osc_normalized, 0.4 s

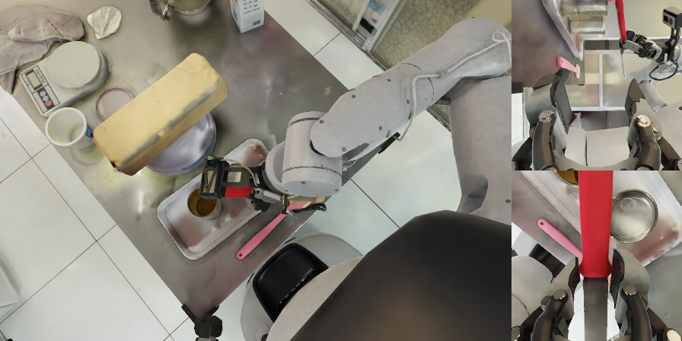R 304 -61 164, 19 30 -93, 67 -74 -10, 32. L 169 192 86, 68 -73 0, 0 0 100, 54. Camera 229 -2 796, 16 -15 -98, -68 -74 0

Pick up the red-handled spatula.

[-0.113, 0.322, -0.089, 0.059, -0.050, 0.302, 1.00, 0.000, 0.000, 0.000, 0.000, 0.000, 0.000, 0.11]
